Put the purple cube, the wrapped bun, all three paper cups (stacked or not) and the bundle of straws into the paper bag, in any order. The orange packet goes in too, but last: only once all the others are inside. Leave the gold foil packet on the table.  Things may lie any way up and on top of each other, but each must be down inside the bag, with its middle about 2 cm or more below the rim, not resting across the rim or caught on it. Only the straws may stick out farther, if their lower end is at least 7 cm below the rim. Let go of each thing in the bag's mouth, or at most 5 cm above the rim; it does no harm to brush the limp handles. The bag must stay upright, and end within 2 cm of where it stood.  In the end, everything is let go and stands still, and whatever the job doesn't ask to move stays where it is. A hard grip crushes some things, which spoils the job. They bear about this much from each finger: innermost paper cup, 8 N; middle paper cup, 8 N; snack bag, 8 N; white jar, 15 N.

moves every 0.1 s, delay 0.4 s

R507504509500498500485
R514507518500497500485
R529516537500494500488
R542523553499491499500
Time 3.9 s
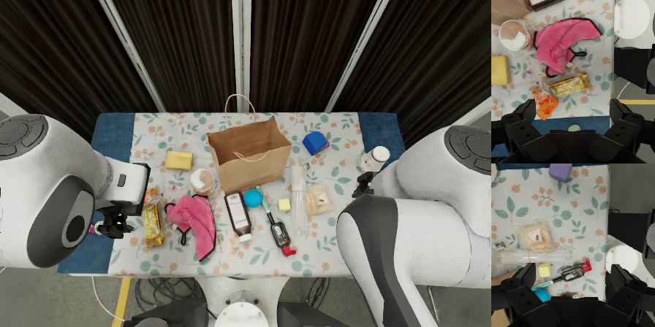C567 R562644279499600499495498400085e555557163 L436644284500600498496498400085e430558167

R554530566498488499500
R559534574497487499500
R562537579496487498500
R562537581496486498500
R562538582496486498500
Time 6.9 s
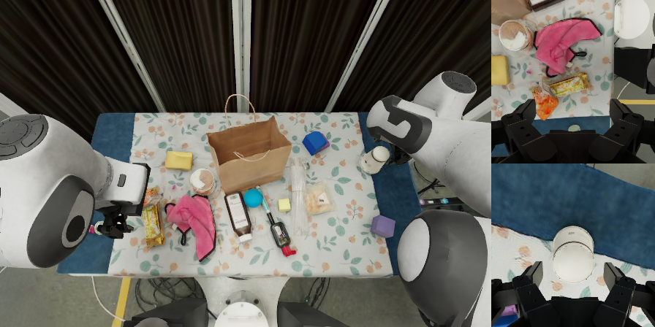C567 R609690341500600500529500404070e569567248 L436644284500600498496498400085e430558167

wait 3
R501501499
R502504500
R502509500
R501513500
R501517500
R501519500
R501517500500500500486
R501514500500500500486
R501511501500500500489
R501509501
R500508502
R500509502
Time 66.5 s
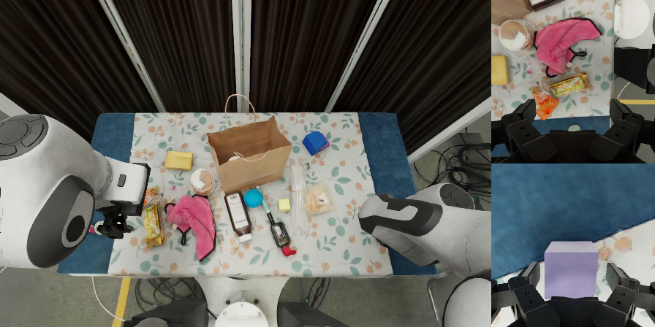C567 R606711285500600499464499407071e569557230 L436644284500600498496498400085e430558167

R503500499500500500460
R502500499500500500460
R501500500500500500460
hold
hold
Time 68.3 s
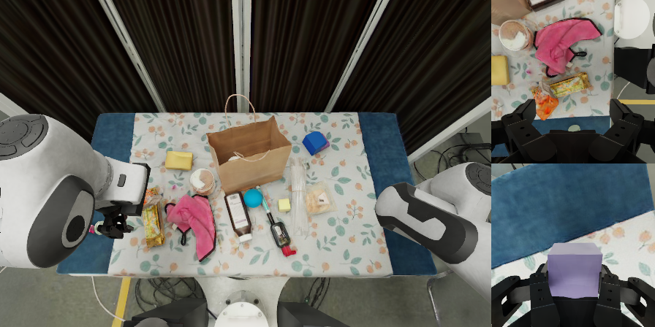C567 R605689291500600501465501406045e565551212 L436644284500600498496498400085e430558167

R437443531497501499490
R437443532497502500490
R437442532498503501490
R434445533497503501490
R433448534497503501490
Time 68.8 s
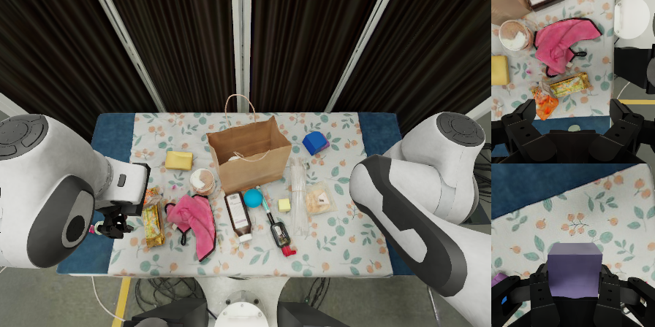C567 R579666304500600502468502405045e559549199 L436644284500600498496498400085e430558167

R428459535497503500490
R424469536496503500490
R420483535496504500490
R418492534495504500490
R426499531495504500490
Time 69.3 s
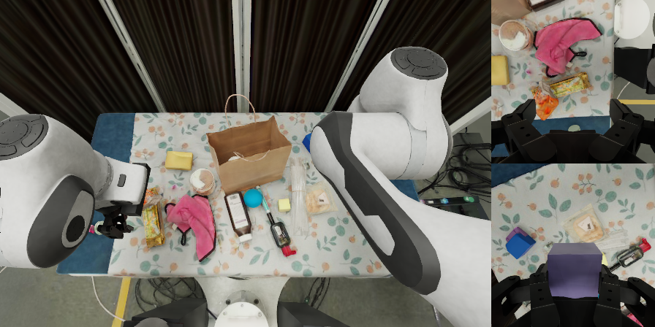C567 R554645318500600504469503405045e556549201 L436644284500600498496498400085e430558167

R434502528495504500490
R452506522496504499490
R466508518496504499490
R482511511497504498490
R493513506498504497490
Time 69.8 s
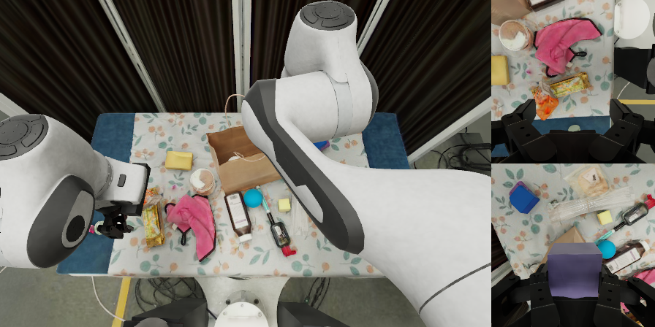C567 R524639330499600503470503405045e552551213 L436644284500600498496498400085e430558167

R499508503498504497490
R502503502499504497490
R502498502500504497490
R502496501501503497490
R502495501501503497490
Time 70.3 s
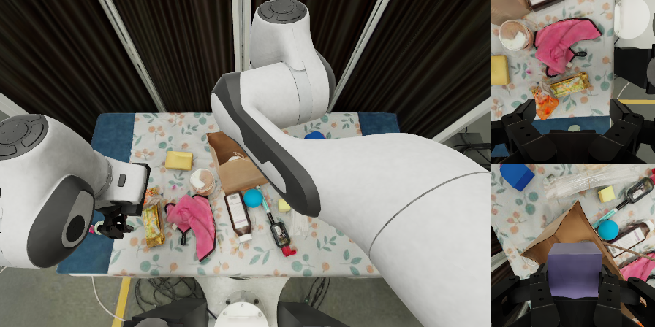C567 R511644335497600500470499405045e549554223 L436644284500600498496498400085e430558167

R503496501501503497490
R503496500500502497490
R503497499500502497490
R503498499
R503499498
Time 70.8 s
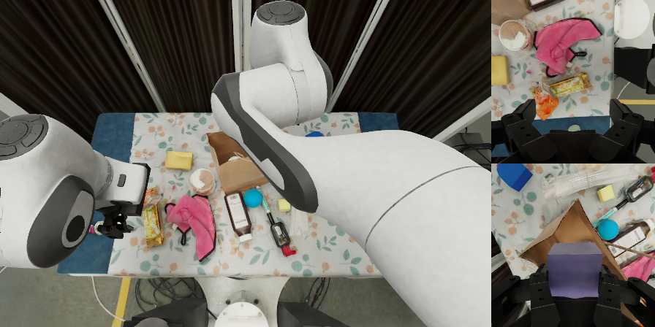C567 R511645335498600500468499405045e549554224 L436644284500600498496498400085e430558167

R503500498
R502500498
hold
hold
hold
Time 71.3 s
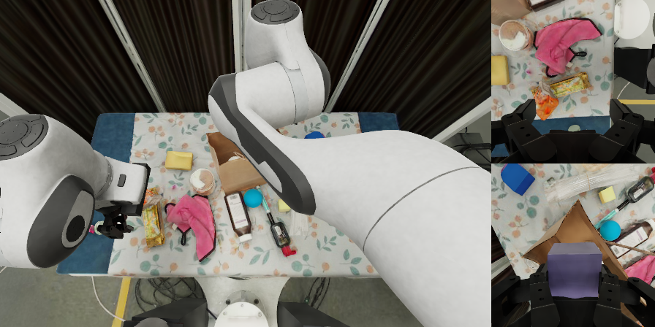C567 R511644336500600501466501406045e549554224 L436644284500600498496498400085e430558167

hold
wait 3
R500500500500499501523
R500500500500499501523
R500500500500499501523
R500500500500499501517
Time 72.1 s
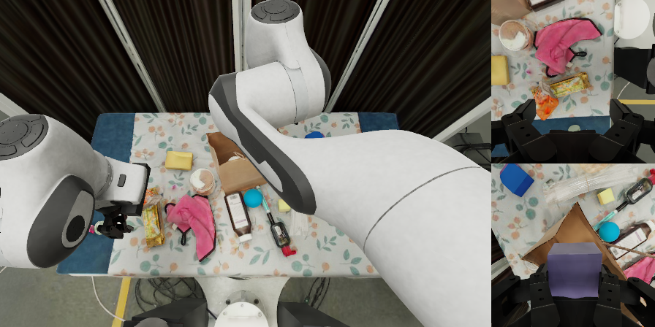C567 R512644335501600500466500406045e549554224 L436644284500600498496498400085e430558167

R500500500500499501508
hold
hold
hold
hold
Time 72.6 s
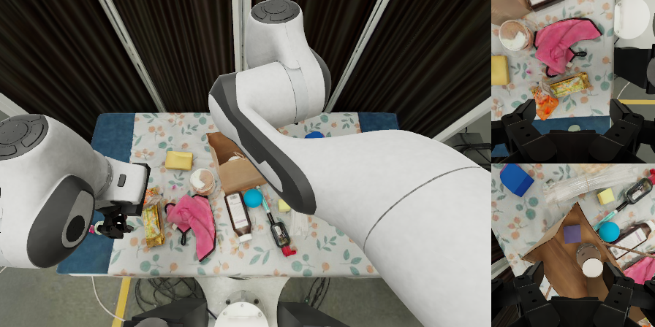C567 R512644335501600500466500406068e549554224 L436644284500600498496498400085e430558167

hold
hold
hold
R504492498499505499500
R509484497498509498500
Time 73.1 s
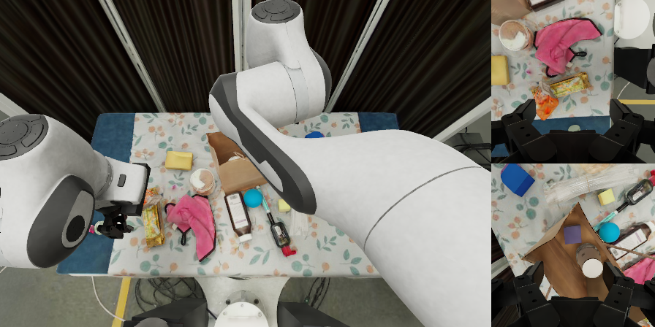C567 R512644335501600500467500406068e549554224 L436644284500600498496498400085e430558167

R531483491495519496500
R550485485493527493500
R572491479491535491500
R585496476489540489500
R587501472489541487517
R585505470489540486517
R568511468491534487514
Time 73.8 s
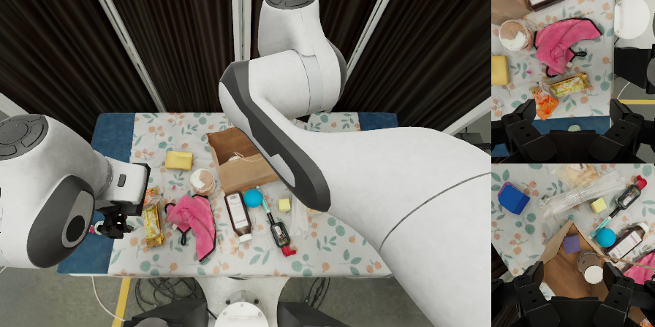C567 R521640333503600494452496412068e550553223 L436644284500600498496498400085e430558167

R551515467493529488505
R532523468494525489500
R520528468494522489500
R512548472494521490500
R510566476494520490500
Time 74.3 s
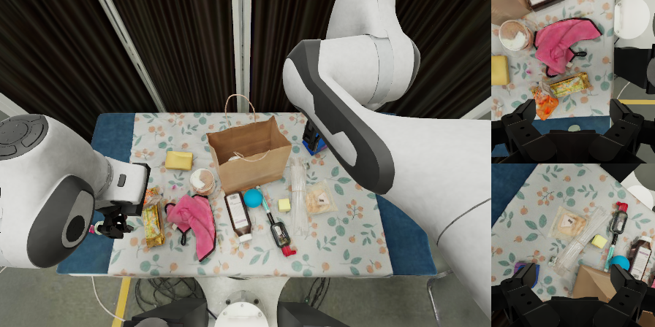C567 R551641324506597478417492444085e555553222 L436644284500600498496498400085e430558167

R509585484497514491500
R508598491499509493500
R507600496500505494500
R507597498500503495500
R506582501501502495500
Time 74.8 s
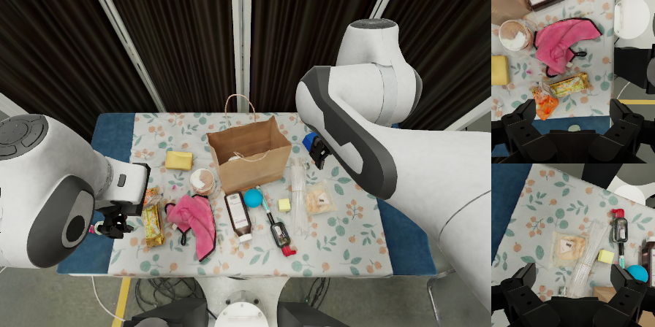C567 R557655315506594468405495468085e556553223 L436644284500600498496498400085e430558167

R506568502501501495500
R505547503502501496500
R504532504502501496500
R504517503502501496500
R504509503502501496500
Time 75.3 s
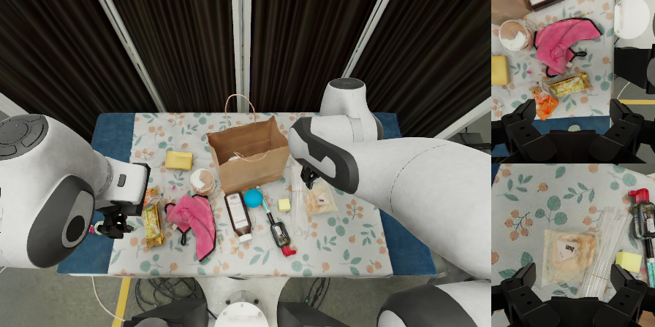C567 R557688312506594465404496473085e556558236 L436644284500600498496498400085e430558167

R504505503502501496500
R504505503502501496500
R504505503502501496500
R504505503502501496500
R503505502502500496500
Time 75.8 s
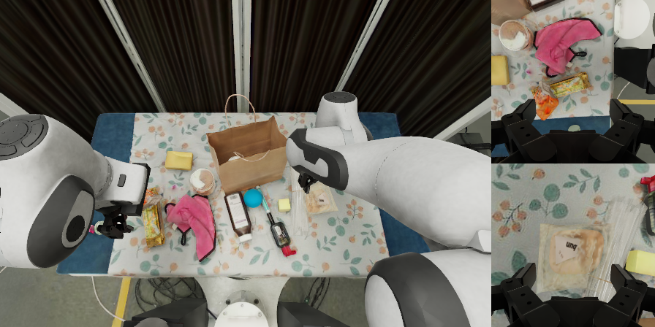C567 R557697312506594465404496473085e556562242 L436644284500600498496498400085e430558167

R502504500
R500504499
R498502498
R498501499
R498499500
R499499500
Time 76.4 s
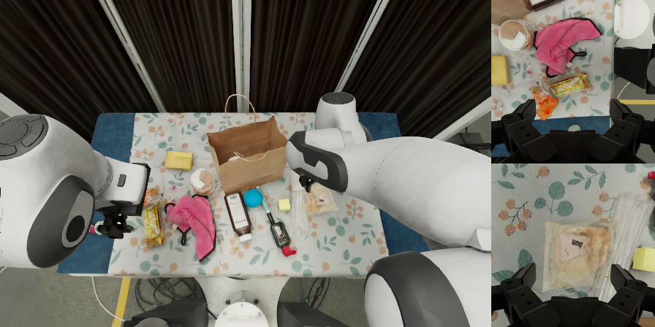C567 R559698313509594467403500474085e556562242 L436644284500600498496498400085e430558167

hold
hold
hold
R501507497
R502515495
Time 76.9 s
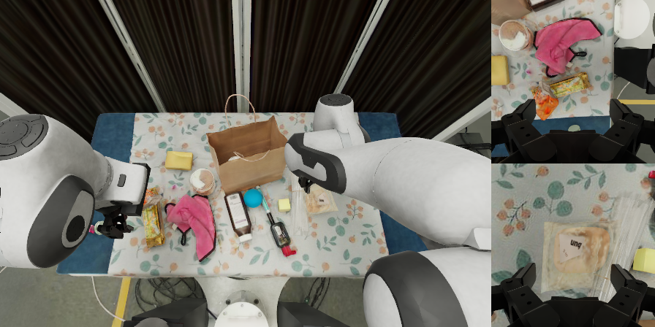C567 R559699313510594467404500474085e556562242 L436644284500600498496498400085e430558167

R503523492
R505529490
R507527492
R509523494
R511517497
R512513499
R511512498
R509515497
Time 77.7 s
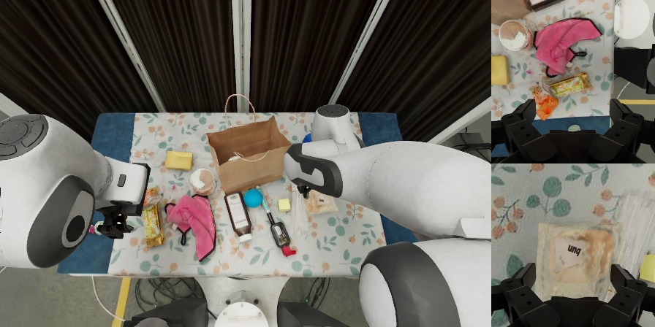C567 R559706310510594467404500473085e556564244 L436644284500600498496498400085e430558167

R509517496
R508519496
R507516497
R505512498
R505509499
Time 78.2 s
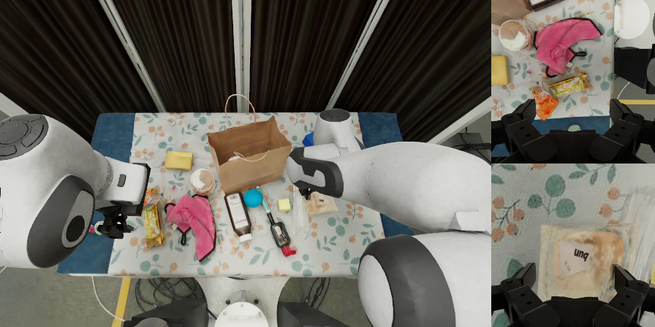C567 R561709310510594468404501474085e556565246 L436644284500600498496498400085e430558167

R504507499
R504505500
R503503500
R501502500
hold
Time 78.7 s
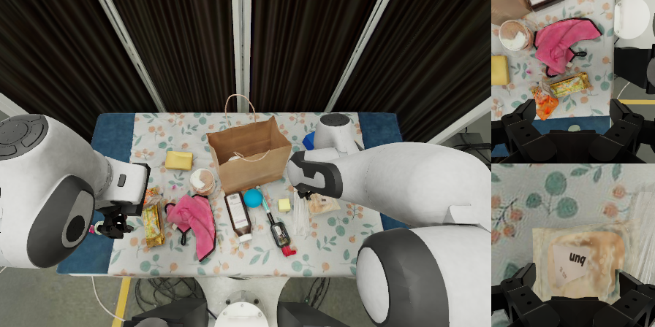C567 R562712309510594467403501474085e557566248 L436644284500600498496498400085e430558167

hold
hold
hold
R500500500499500501488
R500500500499500501488
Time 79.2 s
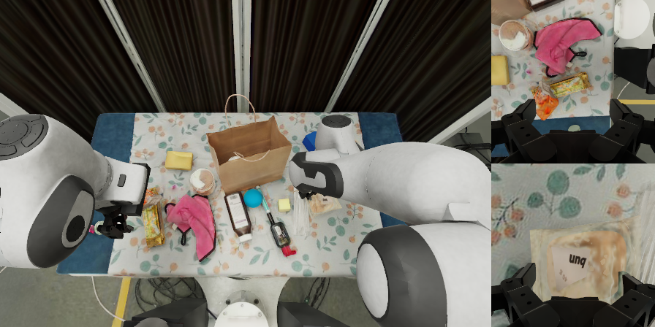C567 R563713309510594467403501474085e557567248 L436644284500600498496498400085e430558167

R500500500499500500491
hold
hold
hold
hold
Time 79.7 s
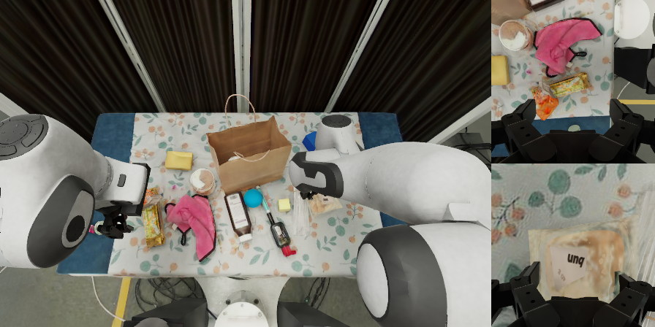C567 R563713309510594467404500473073e557567248 L436644284500600498496498400085e430558167

hold
hold
R499498500
R499486500503501501500
R499475501506500502500
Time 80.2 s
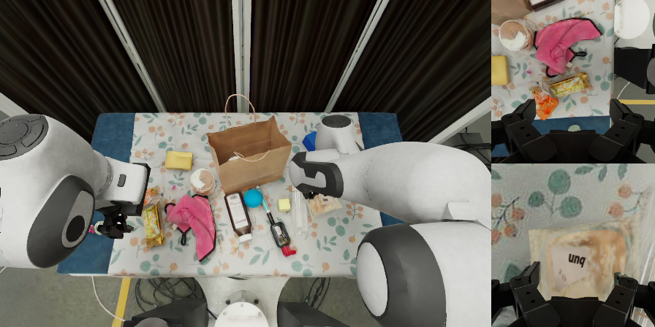C567 R563714309510594467404500473073e557567249 L436644284500600498496498400085e430558167

R499451501512500504500
R498428500518500506500
R497409497524500508500
R496398493527500508500
R494394490528500509500
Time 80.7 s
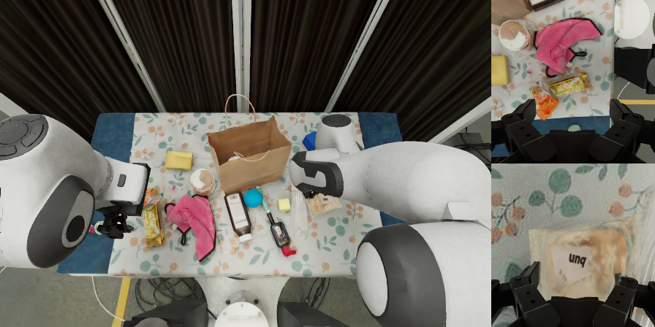C567 R563712309510594468404501473073e557566246 L436644284500600498496498400085e430558167

R493396488529500509500
R490400490529499508500
R489404492529499508500
R487415495526499507500
R485424498524500507500
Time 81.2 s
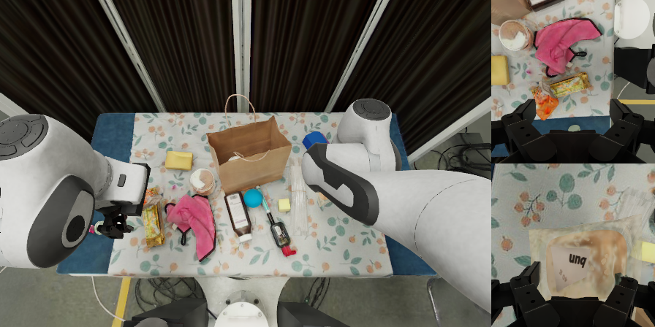C567 R563683314502600492404500472073e557553222 L436644284500600498496498400085e430558167

R482443501520500506500
R480459504517500506500
R471470511516500506500
R463474517517499506500
R446478524515500505500
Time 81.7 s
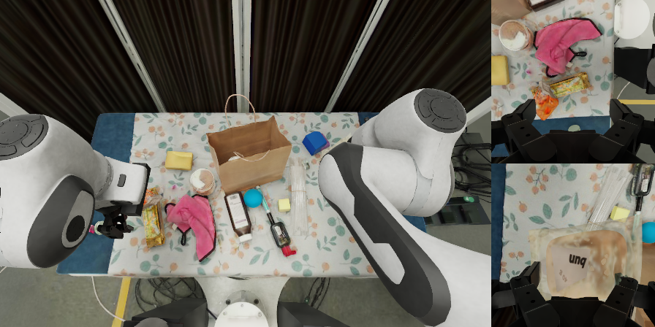C567 R559649316494597522404501471073e557549192 L436644284500600498496498400085e430558167

R432480527512500504500
R421486529508501503500
R415491532505502503500
R422496533503503503500
R432500532502503502500
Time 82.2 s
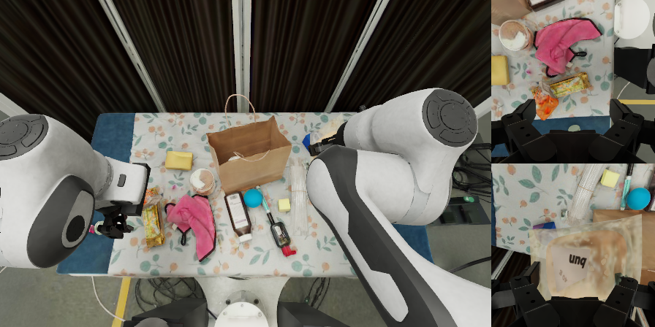C567 R547637323489592538405501469073e556550186 L436644284500600498496498400085e430558167

R450506528502503501500
R464510524503503501500
R479515518503503501500
R488519514503503501500
R495518509503503501500
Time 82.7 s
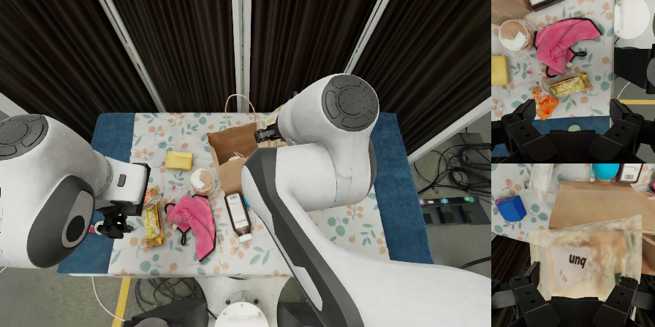C567 R517636331486590541405500468073e552549195 L436644284500600498496498400085e430558167

R498515507503503500500
R500507505504503500500
R500501503504503500500
R501496502504503500500
R501494501504502500500
